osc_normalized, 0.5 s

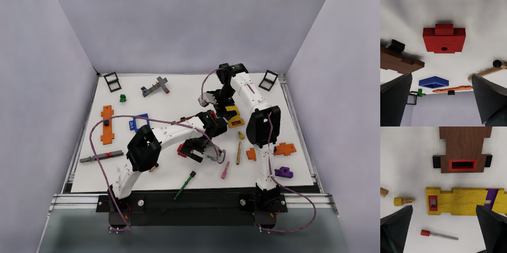R 408 -156 119, -8 25 -96, 95 32 1, 93. L 247 20 78, 12 22 -97, -90 43 -2, 89. Camera -184 -1 961, 51 1 -86, 0 -100 -1

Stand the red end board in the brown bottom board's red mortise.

[0.000, 0.000, 0.000, 0.000, 0.000, 0.000, -1.00, 0.003, 0.011, -0.066, 0.007, 0.000, 0.001, -0.89]
